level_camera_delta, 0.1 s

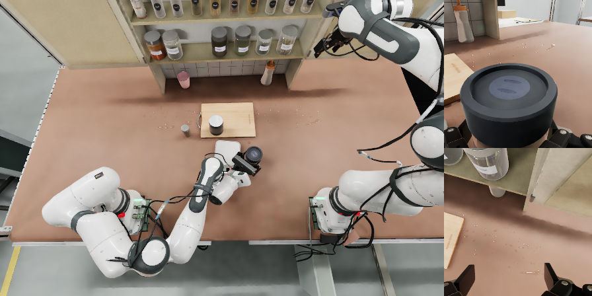R 446 637 691, -6 98 18, 94 0 33, 84. L 164 1000 339, 60 37 71, 77 0 -64, 84. Camera 1048, -1 93 36, 100 1 0

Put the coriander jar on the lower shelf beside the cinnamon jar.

R500500500500500500501 L501501500501501500501
